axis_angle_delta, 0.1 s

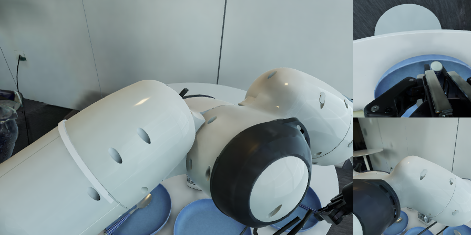R 559 -445 56, 9 37 -92, -92 39 6, 15. Camera 10 -251 710, 73 33 -60, 41 -91 0

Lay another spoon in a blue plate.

position: -0.1 0.3 -0.5; rotation: 0.35 0.78 -0.52 1.9; gripper: 0.0
